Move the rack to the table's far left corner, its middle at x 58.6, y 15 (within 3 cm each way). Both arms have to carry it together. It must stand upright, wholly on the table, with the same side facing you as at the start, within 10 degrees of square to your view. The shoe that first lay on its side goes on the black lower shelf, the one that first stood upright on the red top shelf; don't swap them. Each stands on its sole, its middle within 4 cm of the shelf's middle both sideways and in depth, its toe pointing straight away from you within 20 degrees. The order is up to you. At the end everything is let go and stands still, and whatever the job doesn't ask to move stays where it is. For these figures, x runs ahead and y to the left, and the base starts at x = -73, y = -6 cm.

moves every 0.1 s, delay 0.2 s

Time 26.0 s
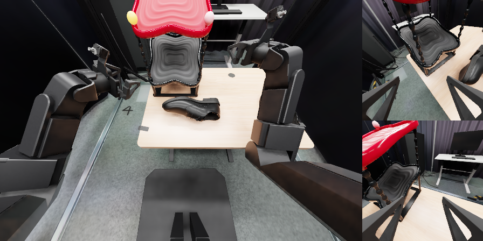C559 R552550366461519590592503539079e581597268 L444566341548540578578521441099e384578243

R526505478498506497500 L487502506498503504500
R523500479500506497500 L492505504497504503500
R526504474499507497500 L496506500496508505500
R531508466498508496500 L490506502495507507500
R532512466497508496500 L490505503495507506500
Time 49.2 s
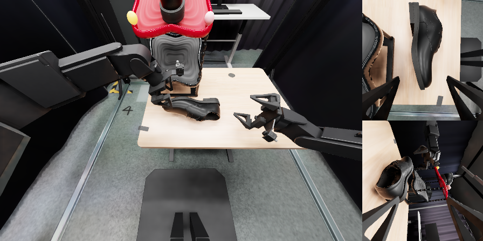C559 R552578314408489538512401502099e637534258 L488586328544590500502499400099e396537295

L503524499498498502500
L503521504
L505523500
L503522499
L501518500
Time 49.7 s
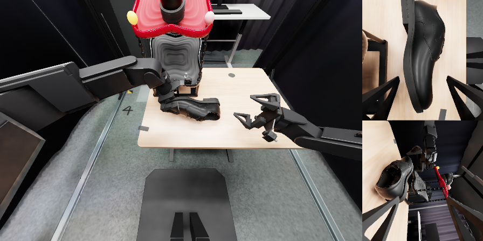C559 R555576313408489538512401502099e640533257 L496592326543590499502498400099e404540296

L500516502
L500516501
L499517501
L499516501
L499515501
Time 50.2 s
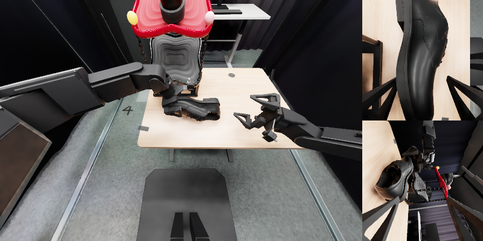C559 R555576313408489538512401502099e640533257 L498596326543590499502498400099e406543296

L499512500
L497510501
L496509501
L496509501
L496509501
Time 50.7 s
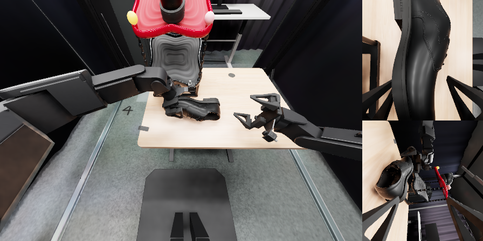C559 R555576313408489538512401502099e640533257 L498597325543590499502498400099e406544297

L496509501
L497507501
L498504501
L499502501
hold
hold
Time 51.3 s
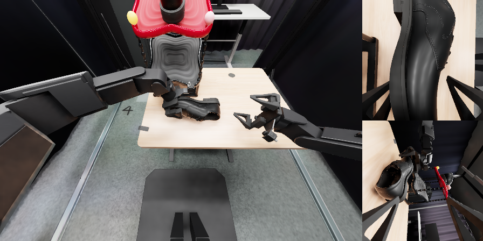C559 R555576313408489538512401502099e640533257 L497599326543590498503497400099e406545296

L500501500500500500460
L500501500500500500460
L500501500500500500460
L500500499500500500460
L500500499500500500460
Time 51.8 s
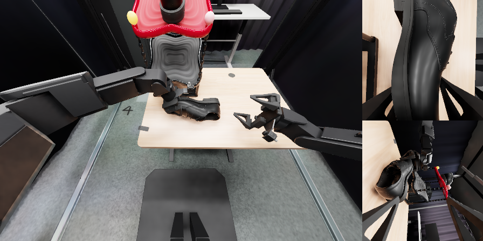C559 R555576313408489538512401502099e640533257 L497600326543590498503497400055e406545296

L500500500500500500460
L500500500500500500460
L500500500500500500460
L500483499499501499490
L501467499
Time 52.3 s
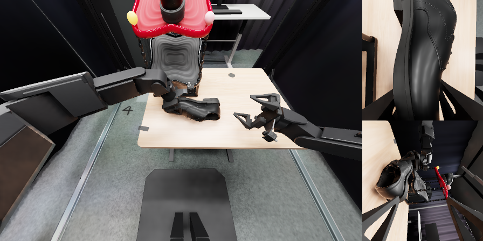C559 R555576313408489538512401502099e640533257 L497600326543590498503496400051e406544297

L501454501498503497490
L506444501498506494490
L505440505498507493490
L505441505496507492490
L502460509499503494490
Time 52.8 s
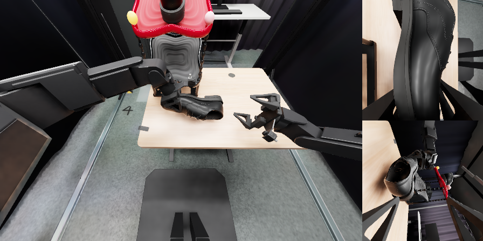C559 R555576313408489538512401502099e640533257 L498586322543589485496485401050e406539298

L500478513502499497490
L500488508502499498490
L502488505502499497490
L502487505502499497490
L502487505502500497490
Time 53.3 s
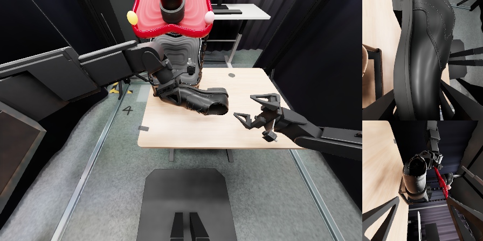C559 R555576313408489538512401502099e640533257 L497579323545587481493483402050e406533299

L502488504
L501491503
L501495501
hold
hold
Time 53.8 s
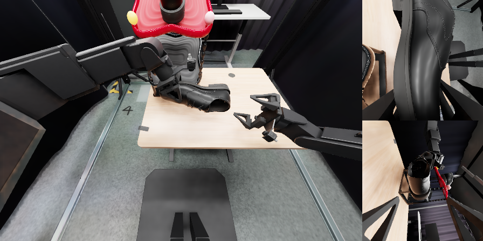C559 R555576313408489538512401502099e640533257 L498576324547587483493485401050e406533299

hold
R487502505502500501500
R473504511504499501500
R472504509503497501500
R472500509503497501500
R476498512503500500500
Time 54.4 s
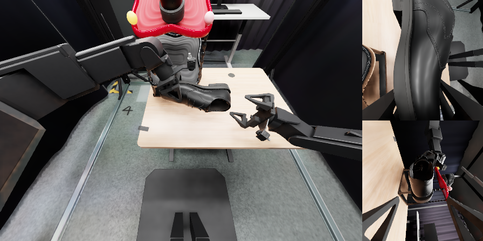C559 R545579316408487537514401499099e635538262 L495578326547587483493485401050e403534301

R477496513503500501500
R482492509504498502500
R487491509503499501500
R489492511
R488490510503500500500
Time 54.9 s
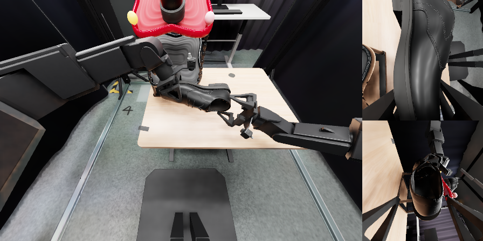C559 R540580317408487536513401499099e633542267 L498576324547587483493485401050e406533299

R486490508503499501500
R489491506503499501500
R490491507503500501500
R491491507
R490491507
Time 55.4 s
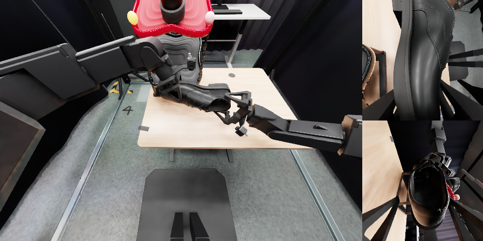C559 R535579320408487537513401498099e632543270 L498576324547587483493485401050e406533299

R491491506
R494491505
R496491504
R498491504
R498492504
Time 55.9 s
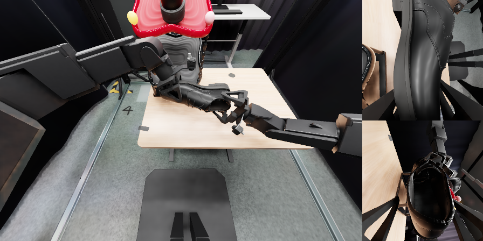C559 R533579320408487537513401498099e631544271 L498576324547587483493485401050e406533299

R498492504
R498492504
R498494503
R498497501
R498499500
hold
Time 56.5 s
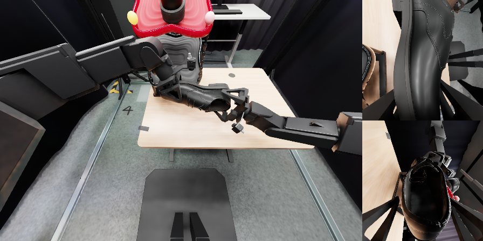C559 R533577322408486536513401496099e631543271 L498576324547587483493485401050e406533299

R499499500500499500460
R500499500500500500460
R500499500500500500460
R500501499500500500460
R500502500500500500460
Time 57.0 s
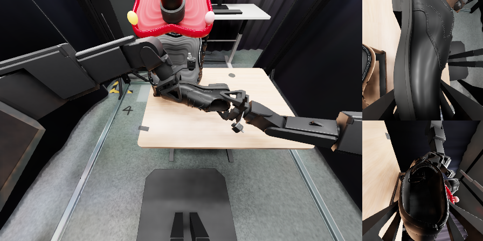C559 R533576322408486536513401495071e631543272 L498576324547587483493485401050e406533299

R500502500499500500460
R500501499499500500460
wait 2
R501502500
R501502500
hold
L500501500500500500540
L500501500500500500540
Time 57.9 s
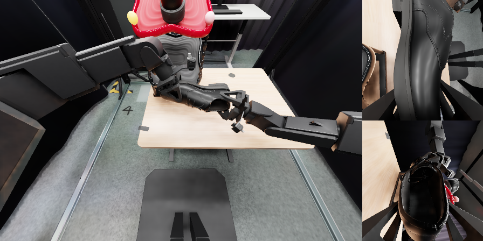C559 R533576322408486536513401496071e631543272 L498576324547587483493485401052e406533299

L500501500500500500540
R500495500 L497506498499500502526
R500495500 L498507498499500502511
R500496500 L499506497499501502505
R499496500 L499505498
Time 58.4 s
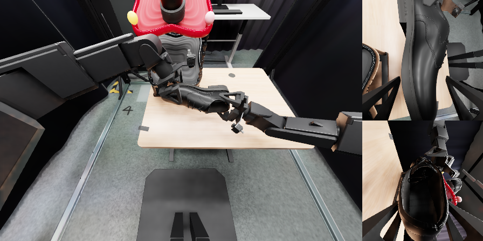C559 R533578322408488536512401497071e631543272 L498575325549586484493486401099e406532299

R499497500 L499504499
R499497500 L500503499
R499497500 L493489502
R499498500 L486476504
R499498500 L485474508
L477474511502498500500e484469492
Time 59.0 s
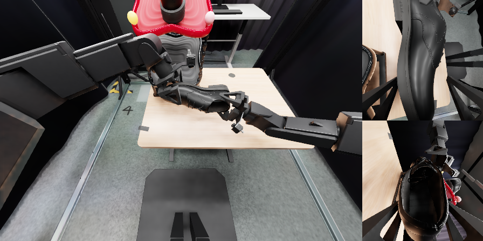C559 R533578322408488536512401497071e631543272 L497570324548586481491483402099e404528298

L471476509e482468489
L473483510503498502500
L473488510502497501500
L469491506
L472492507e486480488
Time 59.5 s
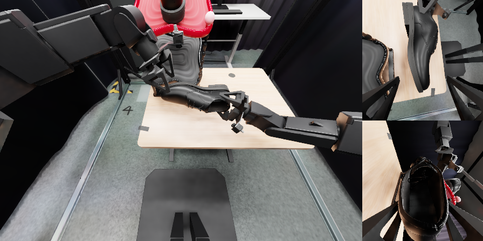C559 R533577322408487536512401497071e631543271 L487561326548586482490485402099e399519295

R501498498495501503490 L468493510501496501500e485477486
R502496496489502507490 L463494507
R501498493490501506490 L466498507
R501501491489500505490 L465499507499497501500
R503503492486501506490 L464497506e488486486
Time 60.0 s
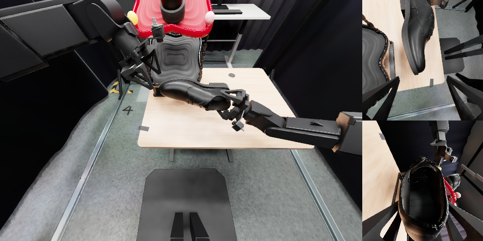C559 R533574322410484540521403508071e631543271 L472558327548586482490485402099e392512288

R503503490489501505490 L465497508501497501500e489483486
R502503489489501506490 L462496509501496501500
R501504490487501507490 L464497506
R500504490488500505490 L465499507500496501500
R500503489486500506490 L478498506501496501500e495488492
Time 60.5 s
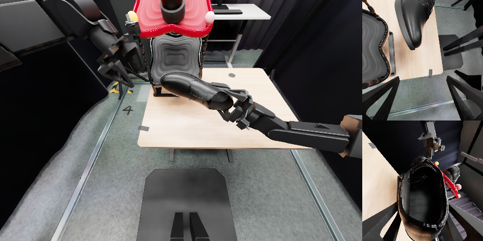C559 R534572321413481546533409524071e632543269 L458557327548586481489485402099e388508283

R501502489484501508490 L491498504e500486497
R499502487483502509490 L494500503
R498502487483502509490 L496501502
R496501487483501509490 L496502502
R497500489483502509490 L496501503
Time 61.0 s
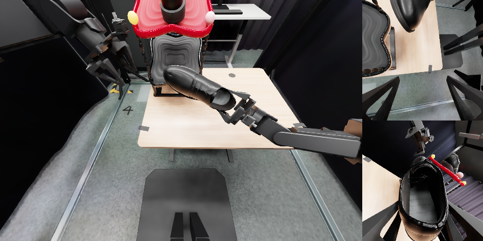C559 R534571319419482556547424545071e633543267 L454556328548586482492484402099e386505281

R497498490484502509490e503506491 L497501502e502493500
R496497490484502510490e502507491 L498500502e502492500
R496497491484503510490 L498499501
R494497491485503509490
R492494491485503511490
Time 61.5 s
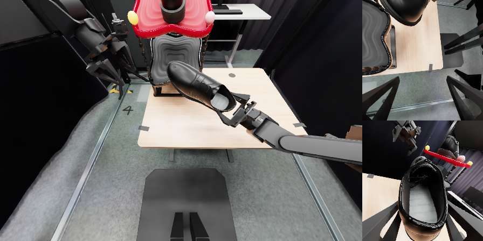C559 R533571316427490567563453562071e634546264 L453556329547587484493485401099e386504281

R490496490485503511490
R488497490485502510490
R486496490485501511490
R490495492492500507490
R490494493492501507490
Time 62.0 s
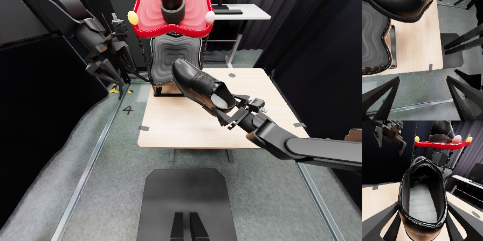C559 R532570315434499575574481565071e633549264 L453557329547586483493485401099e386503281

R490498494487503509490
R489497493492500507490e495515498
R490496491498497504490e498510496
R497498496
R498500498
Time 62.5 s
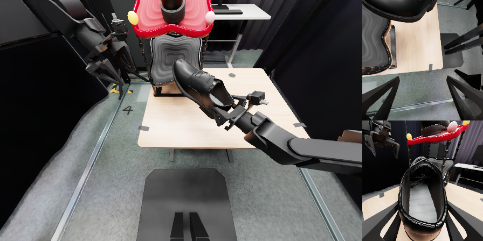C559 R529569313437504577577496563071e631552264 L453557329548586483493485401099e386503281

R498500498
R497500498
R498500498
R498500498
hold
R499501499
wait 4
R489499510502506500490
R478499521503512500490
R470501518501509502490
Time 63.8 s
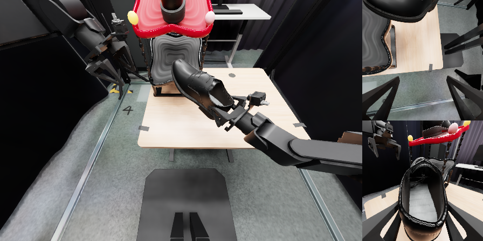C559 R530568315441502581580493559070e627556267 L453557329547586483493485401099e386503281

R472504519501509500490
R479504528502514498490
R479503527503511498490
R472504524503509498490e453518526
R477504527502513497490e451516523
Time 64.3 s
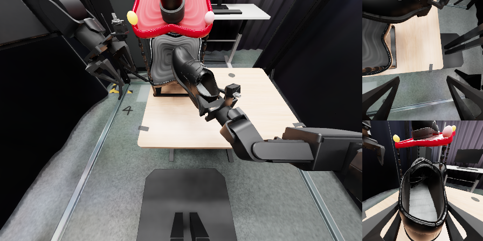C559 R515566325459497591591495541070e604571281 L453557329547586483493485401099e386503281

R479506528502513499490
R479501530503511499490
R484497535503513498490
R485496534503511498490e466510507
R485495535503509499490e470513500
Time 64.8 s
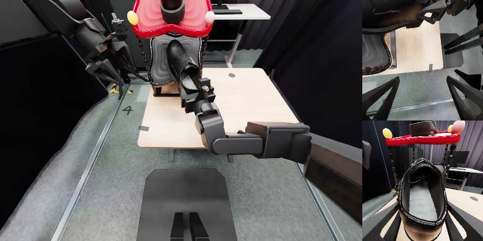C559 R504565336477494597597494523070e584577289 L453557329547586483493485401099e386503281

R494500538500511501490
R492505538499510499490
R492496539501509499490e474500507
R493488541502508501490e475499507
R496490543501508502490
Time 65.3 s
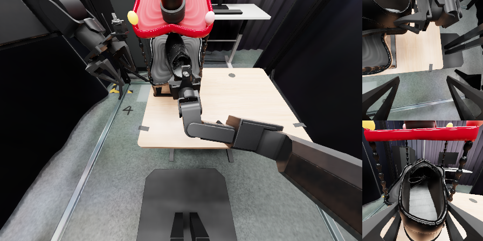C559 R497563351490492599599496510070e570580292 L453557329547586483493485401099e386503281

R499498529499505499490
R500496528500506499490
R497495530501506500490
R494494533500506500490
R498495522500504499490
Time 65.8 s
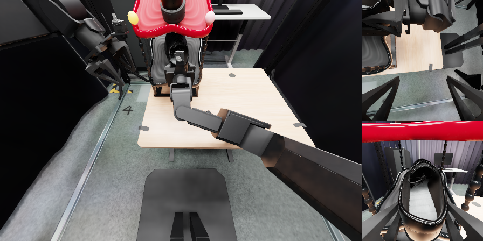C559 R495561363497493600600500503070e562579294 L453557329547586483493485401099e386503281

R501500518501503499490e491498503
R501503518501503500490
R499508517498504500490
R499509511498502499490
R501509507
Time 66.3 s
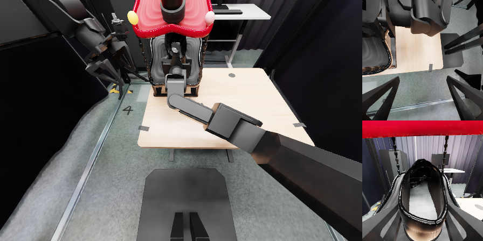C559 R493560371502492600600501498070e556578295 L453557329547586483493485401099e386503281

R503509505
R502514504
R501514503
R501512503
R500509503
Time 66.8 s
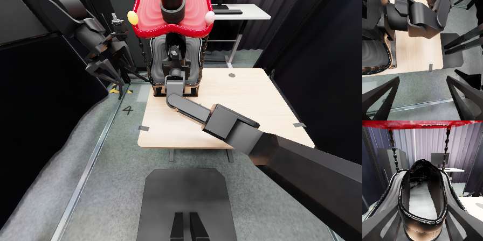C559 R493564372502492600600501498071e555579294 L453557329547586483493485401099e386503281

R500507503e499496504
R500505503e499495505
R500501503
R500501503
R500501503
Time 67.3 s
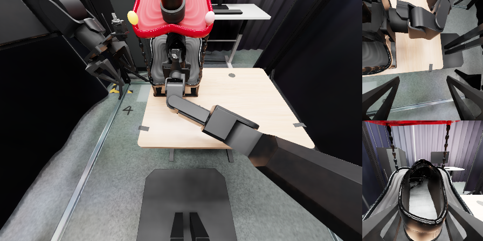C559 R493565372502492600600502498071e554579294 L453557329547586483493485401099e386503281

R501502503
R501501502
R501501501
R500500501500501500530
R501501501500501500530
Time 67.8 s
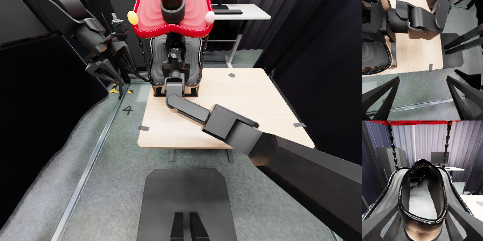C559 R493565372502492600600501498071e554579294 L453557329547586483493485401099e386503281

R500501501500500500526
R501503500499500500507
R501504499
R501504499
R500504499
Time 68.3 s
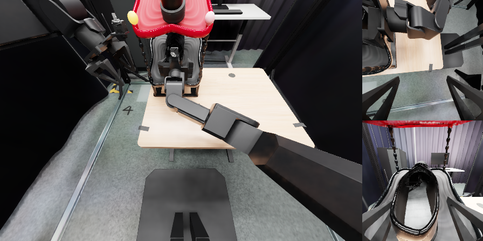C559 R493564373502491600600501498099e554578295 L453557329547587483493485401099e386503281

R500504484
R499504469
R496502463
R497506474
R497505479
